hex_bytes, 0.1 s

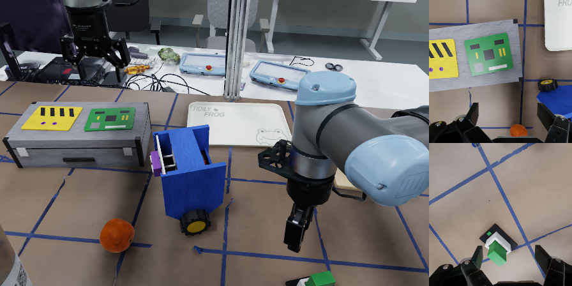R 191 495 306, 10 99 -11, 51 5 86, 80. L -265 345 627, 0 100 0, 100 0 -6, 88. Camera 642, 3 65 76, 100 -4 0

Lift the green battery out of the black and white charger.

7A57F484981F7D990214D800800800800800800000
